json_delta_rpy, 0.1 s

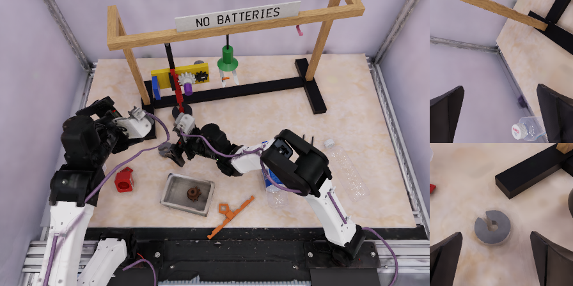R 343 189 61, 41 88 -22, 90 -43 -3, 78. L 291 309 308, 94 -13 -33, -35 -46 -81, 83. Camera -157 16 960, 49 4 -87, 1 -100 -4

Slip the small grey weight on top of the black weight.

{"right": {"position": {"x": -0.1, "y": -0.5, "z": -0.2}, "rotation": {"roll": -0.1, "pitch": 0.2, "yaw": -0.1}}, "left": {"position": {"x": 0.0, "y": 0.5, "z": -0.1}, "rotation": {"roll": -0.1, "pitch": 0.0, "yaw": 0.1}}}
